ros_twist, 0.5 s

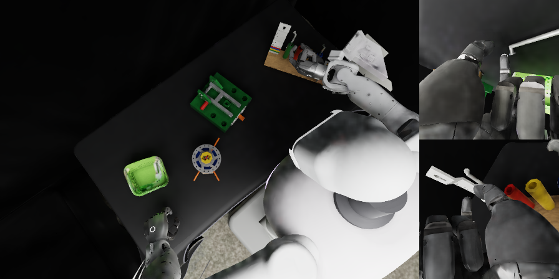R 491 -360 173, 92 -38 -7, -38 -92 0, 14, tips -40 -84 193, -38 -105 193, -22 -78 94, -2 -80 88, 17 -86 79. L 254 427 31, 4 -31 -95, 100 8 1, 19, tips -50 82 189, -49 109 189, -27 82 91, -7 83 86, 12 89 76. Camera 222 258 1208, 16 -11 -98, -59 -81 -1

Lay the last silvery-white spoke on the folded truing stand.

right_twist: {linear: {x: 0.000, y: 0.000, z: 0.000}, angular: {x: 0.00, y: 0.00, z: 0.00}}
right_gripper: {position: 0.016}
right_thumb: {thumb_x: 0.000, thumb_y: 0.000, thumb_z: 0.000}
right_index: {index_x: 0.000, index_y: 0.000, index_z: 0.000}
right_middle: {middle_x: 0.000, middle_y: 0.000, middle_z: 0.000}
right_ring: {ring_x: 0.000, ring_y: 0.000, ring_z: 0.000}
right_little: {little_x: 0.000, little_y: 0.000, little_z: 0.000}
left_twist: {linear: {x: 0.013, y: 0.004, z: -0.016}, angular: {x: 0.00, y: 0.01, z: 0.01}}
left_gripper: {position: 0.022}
left_thumb: {thumb_x: 0.000, thumb_y: 0.000, thumb_z: 0.000}
left_index: {index_x: 0.000, index_y: 0.000, index_z: 0.000}
left_middle: {middle_x: 0.000, middle_y: 0.000, middle_z: 0.000}
left_ring: {ring_x: 0.000, ring_y: 0.000, ring_z: 0.000}
left_little: {little_x: 0.000, little_y: 0.000, little_z: 0.000}
